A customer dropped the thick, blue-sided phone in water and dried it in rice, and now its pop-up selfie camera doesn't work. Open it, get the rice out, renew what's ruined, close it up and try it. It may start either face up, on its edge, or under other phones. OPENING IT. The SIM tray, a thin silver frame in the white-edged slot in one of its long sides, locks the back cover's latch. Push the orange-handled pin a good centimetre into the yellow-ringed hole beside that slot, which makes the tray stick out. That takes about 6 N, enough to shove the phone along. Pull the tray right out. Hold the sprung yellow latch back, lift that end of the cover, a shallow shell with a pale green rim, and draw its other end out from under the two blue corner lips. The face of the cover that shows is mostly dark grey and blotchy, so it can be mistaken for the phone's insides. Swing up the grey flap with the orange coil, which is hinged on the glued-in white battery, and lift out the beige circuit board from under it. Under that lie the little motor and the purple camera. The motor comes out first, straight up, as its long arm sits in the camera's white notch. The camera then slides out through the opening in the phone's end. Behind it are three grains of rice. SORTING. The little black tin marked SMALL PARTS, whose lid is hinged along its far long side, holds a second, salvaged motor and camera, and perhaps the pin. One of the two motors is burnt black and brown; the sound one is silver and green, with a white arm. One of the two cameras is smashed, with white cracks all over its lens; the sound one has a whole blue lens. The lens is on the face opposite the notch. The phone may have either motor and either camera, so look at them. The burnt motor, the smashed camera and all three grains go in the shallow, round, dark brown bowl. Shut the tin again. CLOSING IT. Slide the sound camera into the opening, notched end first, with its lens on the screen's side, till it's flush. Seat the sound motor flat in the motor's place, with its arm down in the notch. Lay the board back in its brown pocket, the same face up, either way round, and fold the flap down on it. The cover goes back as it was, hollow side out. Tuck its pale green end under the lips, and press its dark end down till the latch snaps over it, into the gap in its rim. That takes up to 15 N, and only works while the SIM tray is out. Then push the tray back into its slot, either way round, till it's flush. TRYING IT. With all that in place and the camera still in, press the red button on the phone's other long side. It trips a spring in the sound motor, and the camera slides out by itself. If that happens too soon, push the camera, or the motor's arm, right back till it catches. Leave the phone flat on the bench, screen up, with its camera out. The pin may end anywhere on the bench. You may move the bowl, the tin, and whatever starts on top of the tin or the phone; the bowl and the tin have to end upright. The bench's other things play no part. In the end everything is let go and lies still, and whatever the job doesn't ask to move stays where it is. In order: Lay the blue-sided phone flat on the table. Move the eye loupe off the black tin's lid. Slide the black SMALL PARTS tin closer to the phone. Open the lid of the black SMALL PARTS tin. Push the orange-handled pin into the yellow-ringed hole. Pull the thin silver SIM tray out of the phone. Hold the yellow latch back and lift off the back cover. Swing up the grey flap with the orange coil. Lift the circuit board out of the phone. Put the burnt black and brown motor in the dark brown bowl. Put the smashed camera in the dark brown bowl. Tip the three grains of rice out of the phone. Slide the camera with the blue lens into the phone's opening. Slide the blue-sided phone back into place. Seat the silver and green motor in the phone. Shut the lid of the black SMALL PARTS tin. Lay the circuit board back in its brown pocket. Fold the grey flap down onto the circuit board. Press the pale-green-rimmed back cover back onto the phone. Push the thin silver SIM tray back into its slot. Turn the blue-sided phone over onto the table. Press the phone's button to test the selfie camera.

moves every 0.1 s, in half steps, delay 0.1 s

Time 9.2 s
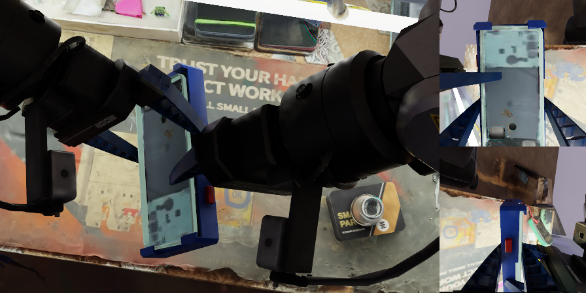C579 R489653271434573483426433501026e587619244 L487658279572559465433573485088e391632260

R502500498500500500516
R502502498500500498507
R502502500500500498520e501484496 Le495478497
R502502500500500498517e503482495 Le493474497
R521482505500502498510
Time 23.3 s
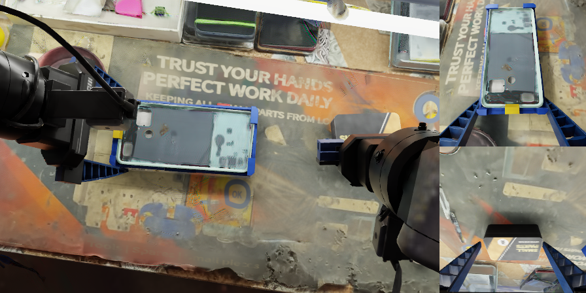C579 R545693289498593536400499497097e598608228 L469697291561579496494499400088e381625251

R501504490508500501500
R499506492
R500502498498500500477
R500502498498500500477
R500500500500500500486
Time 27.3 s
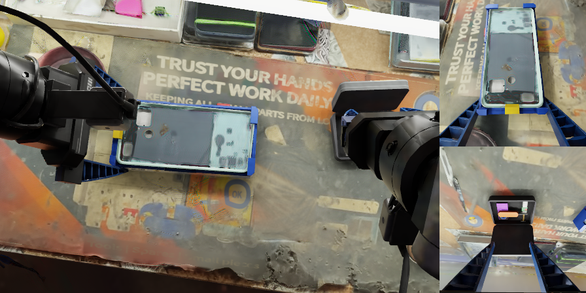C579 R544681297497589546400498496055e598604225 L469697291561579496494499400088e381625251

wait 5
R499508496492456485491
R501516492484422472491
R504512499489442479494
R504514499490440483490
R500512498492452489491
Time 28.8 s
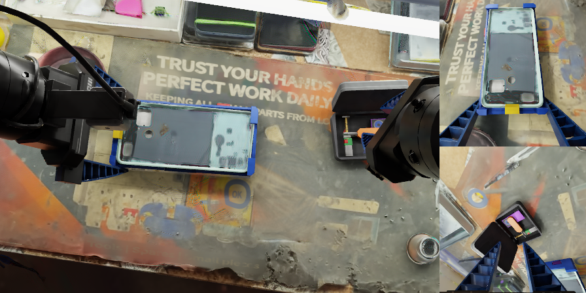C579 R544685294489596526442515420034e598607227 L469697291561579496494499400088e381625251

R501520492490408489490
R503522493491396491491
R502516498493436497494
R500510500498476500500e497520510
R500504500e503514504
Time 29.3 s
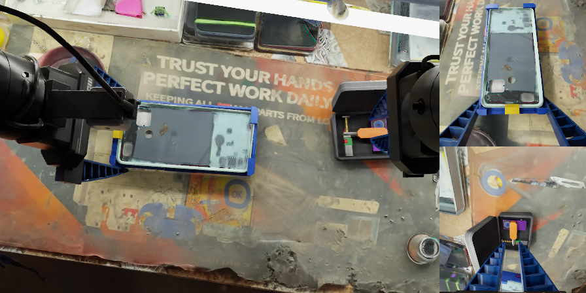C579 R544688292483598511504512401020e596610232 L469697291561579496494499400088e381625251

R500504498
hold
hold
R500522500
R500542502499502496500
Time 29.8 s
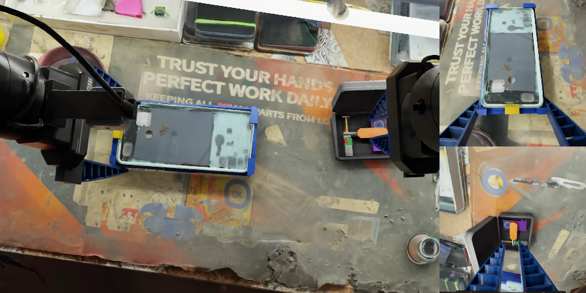C579 R544689292483598512504512401020e596612232 L469697291561579496494499400088e381625251

R500540498
R497526496
R500514500
R500512498
R500508498498500500480
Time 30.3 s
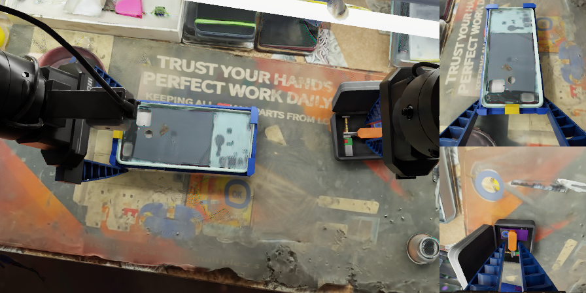C579 R544695293485598511504512401020e596614234 L469697291561579496494499400088e381625251

R500504498498500500480
R500502500500500500488
R500502500500500500488
R500502500500500500488
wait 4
R500476500
R500450500
R456444486496532501490
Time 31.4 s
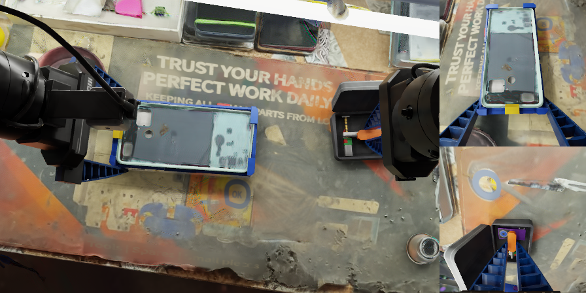C579 R544694292485598510504510401012e595614234 L469697291561579496494499400088e381625251

R409454469492562503490
R380466453492568501490
R381472448492570499490
R377480445494576499490
R373486444496580501490
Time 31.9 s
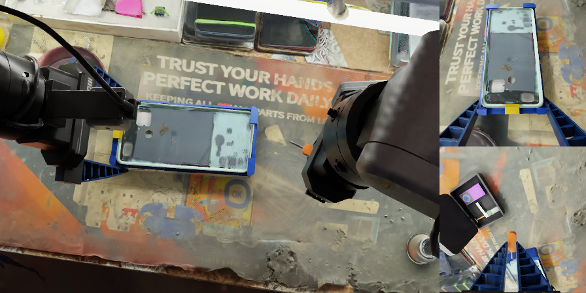C579 R523685283489599510450503413012e587608241 L469697291561579496494499400088e381625251

R369498444498584500490e392468562
R364508443498586500490e370472563
R361524447500590500490e349482562
R359536450500592500490e334494554
R361550459502590502490e326510543
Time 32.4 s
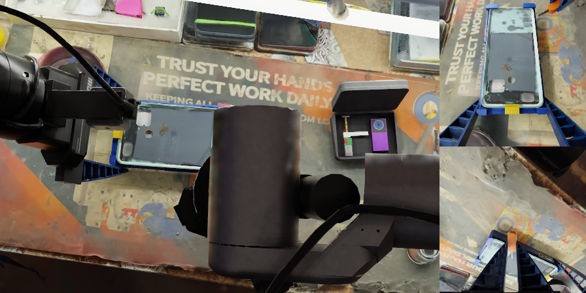C579 R496687273495599512407500463012e564603253 L469697291561579496494499400088e381625251

R364562465503588504490e326524529
R413542488502554502490e389522514
R467516511502516500490e456510504
R496498517
R501496506
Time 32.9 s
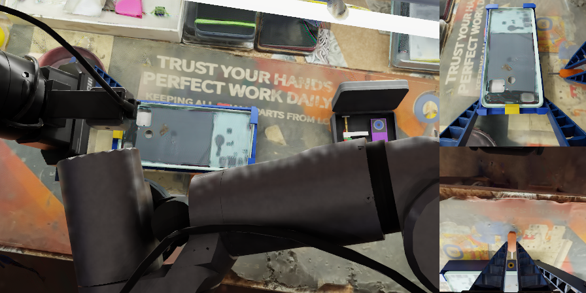C579 R477696270500599514400499508012e539606258 L469697291561579496494499400088e381625251

R498496502
R498496502
R498496502
R498496502
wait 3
R503498508
R506498515500498498490
R505498520
R505502518
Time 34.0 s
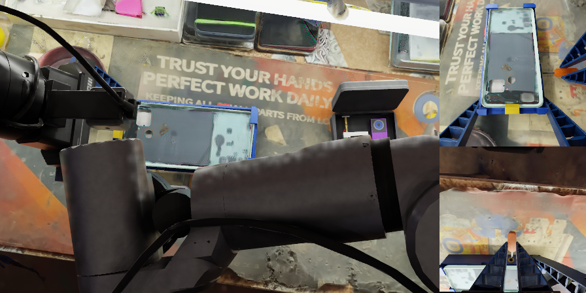C579 R477695272500599515400499507012e539606258 L469697291561579496494499400088e381625251

R504504516
R503502518
R503502520
R503502522
R504502514
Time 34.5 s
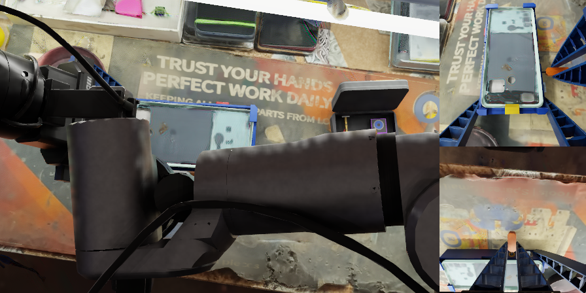C579 R477695276500599514400499506012e539607258 L468697292561579496494500400088e381625251

R503502508
R502502502
R502502498
hold
hold
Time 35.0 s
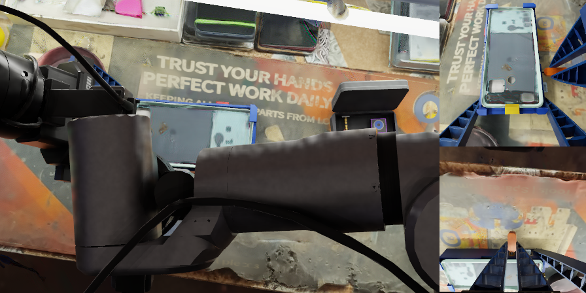C579 R477695276500599514400499507012e539607258 L468697292561579496494500400088e381625251

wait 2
R502500484
R501500467502500500490
R503502453
R506502447 L499500506
R504508461 L499500506
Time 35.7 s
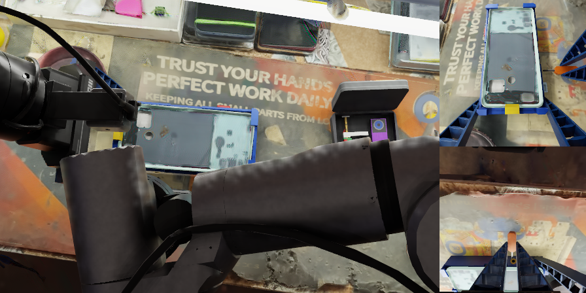C579 R478696269501599515400500508012e539606258 L469697291561579495493499400088e381625251

R503512477 L499500504
R503510490500500500514 L497500505
R501506494500500500512 L499500504
R499502496500500500510
R499502494
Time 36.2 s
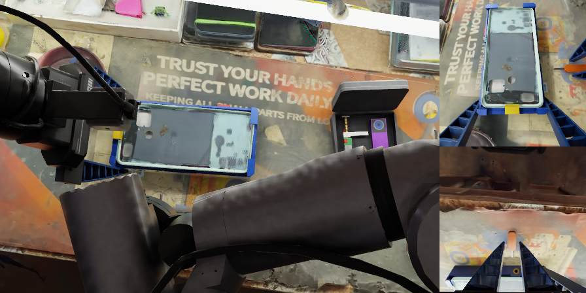C579 R479697266500599516400499507023e539605258 L469697291561579495494499400088e381626251

R499502496
hold
hold
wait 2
R500482498 L500500500500500500514
R500464498
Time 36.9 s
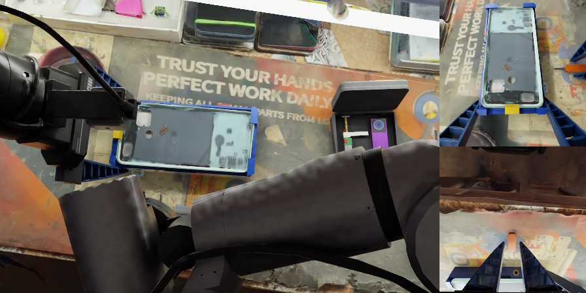C579 R479697265501599516400500507023e540605258 L469697291561579495494499400089e381625251

R505456518501474506522 L500500500500502500511
R513462533497448510522 L500500498
R522468541498440512534 L499482496
R522470541500436516523 L499464496
R525476547505424520533 L500454500
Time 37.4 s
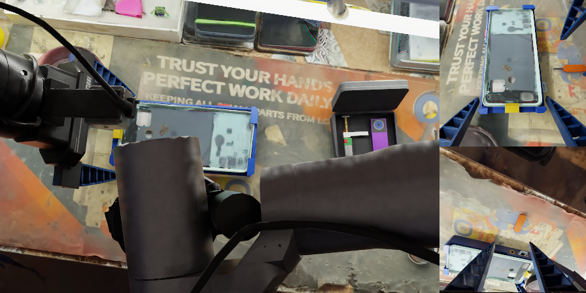C579 R482688271489599513406494468059e553605256 L468695291561579495493499400100e381625251

R530480552509416521522 L502454500
R533490560516408524523 L505470491518522512479
R531496560518412526513e582572478 L506484483537544521479
R527502549515434520507e560564483 L508492485524532515488
R527508547519436521500e552566480 L505494481525540519477
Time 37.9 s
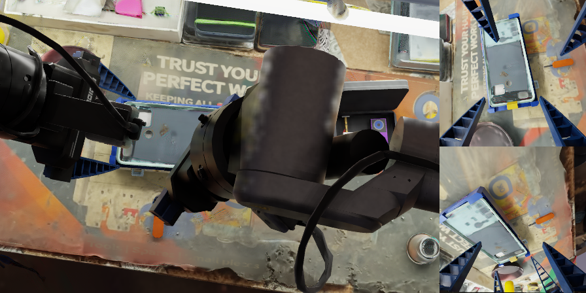C579 R487685282466594506452489413096e573614253 L469687290554584497477512404081e382620251

R521510533515458518500 L502500488520532513478
R519514534515460518500 L510496482525542519487e517506518
R516510530516460514500 L503498490518530516500e512508514
R513506520505486507500 L511496480523548519481
R503500506 L504502475535572533481
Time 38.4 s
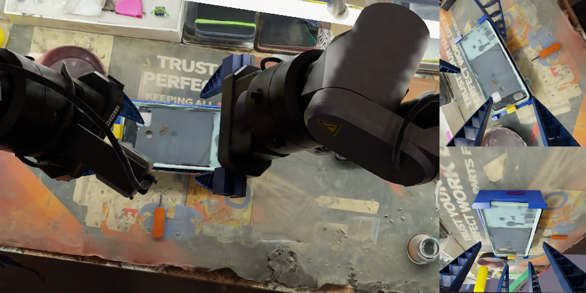C579 R491688290452587502494499400097e580625250 L469687287540592500445524420055e387620256

L513504466536588539478
L512508468530590542488
L512514468522592543491
L512518468517592546500
L505512481508552527500
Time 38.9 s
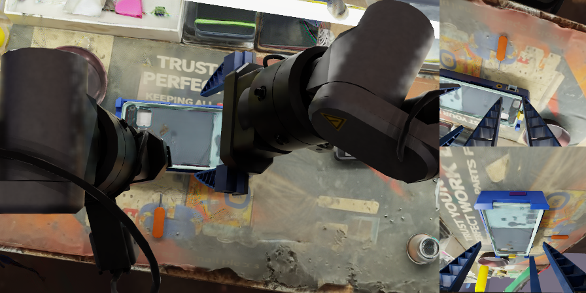C579 R491687290451587502493499400097e580626249 L471689279507600507401507491028e401619266

L503502493501514508500e519486505
Le502488500
hold
hold
hold
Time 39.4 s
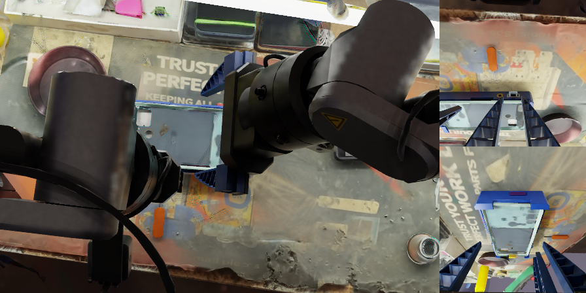C579 R491687290451587502493499400097e580626249 L472690278500600509400500505027e408617269

R502516500 L498520498
R502532500 L498540498
R502544498 L498536500
R500544498 L499520504e506478499
R500530498 L501508504e508464497
R500516498 L497500505
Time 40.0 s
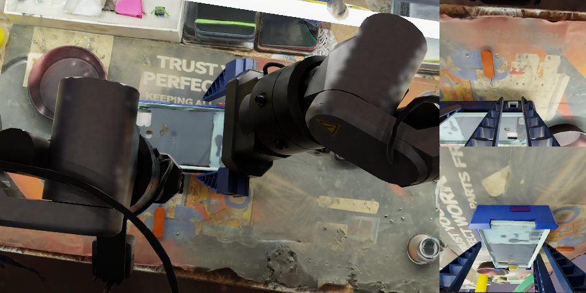C579 R492695290451587502493499400097e581630249 L472696278501600508400500505027e408617270

R500506500502500500478 L500500500502500502481
R500504500500500500478 L500500500500500500481e504490499
R500502498500498500486 L502500500500502500490
R500502500500500500488 L500500500500500500494
R500502498500500500488 L500500500500500500494
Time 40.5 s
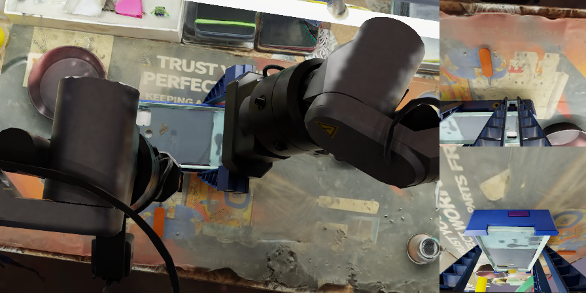C579 R492696290451587502494499400088e581630249 L471696279500600509400500505014e408614269

R500502498500500500488 L500500500500500500495
hold
R500504498
L500500488
L498500474e507466493
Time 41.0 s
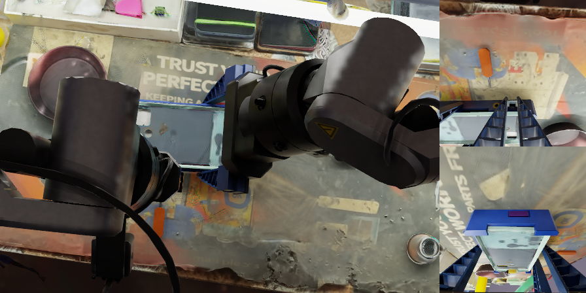C579 R492696290451587502493499400088e581630249 L471696279500600509400499505014e409613269

L499500468e507458493
L497500466
L497500468
L497500468
L493502467e503478493
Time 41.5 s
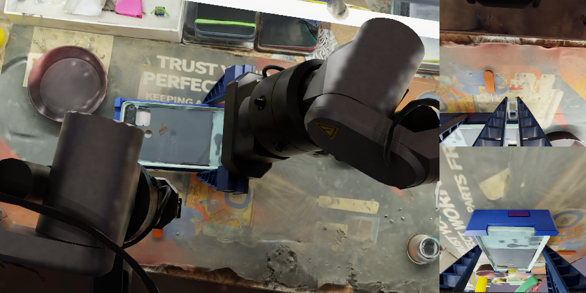C579 R492696290451587503494499400088e581630249 L471696271500600508400499505014e409608268

L491502465e501476492
L488508473
L493512481
L497508490500500500514
L497504494500500500513
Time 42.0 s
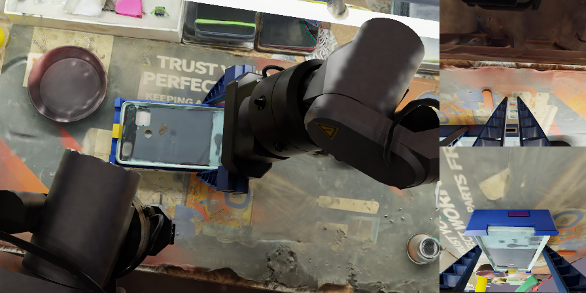C579 R492696290451587503494499400088e581630249 L469698264500600509400500505015e410605267

L500502498500500500509e506488497
Le506488497
hold
hold
hold
